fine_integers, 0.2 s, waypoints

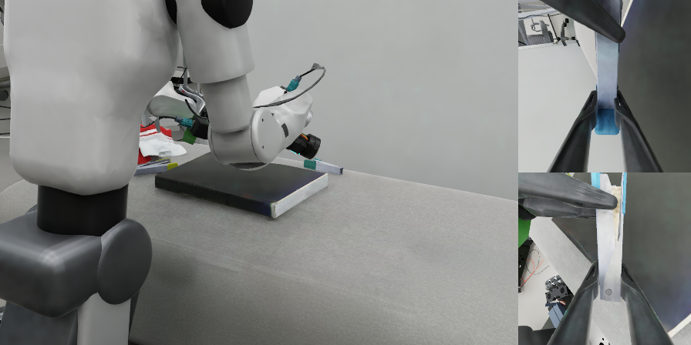R 288 -68 95, 32 69 -64, 53 -70 -49, 17. L 319 -32 101, 32 -82 -47, -18 44 -88, 15. Camera -714 -664 424, 82 48 -30, 51 -86 0
28840,-6761,9487,-23087,-5219,-6754,1718,31913,-3168,10081,-4856,24994,-14985,1458

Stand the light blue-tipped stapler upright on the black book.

28828,-6749,9483,-23082,-5224,-6746,1082,31916,-3169,10086,-4854,24994,-14985,806
